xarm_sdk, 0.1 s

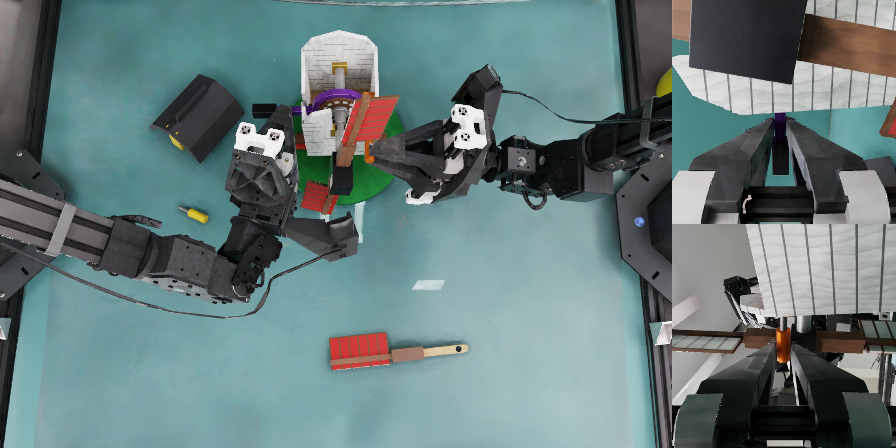R 50 -43 171, 3 97 25, -17 26 -95, 9. L 101 62 149, 95 -24 -18, -18 1 -98, 8. Camera -165 -11 786, 22 2 -98, 1 -100 -2
right.set_servo_cartesian([50.3, -42.6, 170.7, -75.1, 9.9, 0.8])
right.set_gripper_position(116)
left.set_servo_cartesian([100.6, 61.7, 149.1, -100.3, -2.1, -103.9])
left.set_gripper_position(98)

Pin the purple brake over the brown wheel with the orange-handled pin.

right.set_servo_cartesian([57.4, -42.3, 170.5, -75.0, 9.8, 0.8])
right.set_gripper_position(75)
left.set_servo_cartesian([100.6, 62.0, 149.1, -100.3, -2.1, -103.8])
left.set_gripper_position(0)
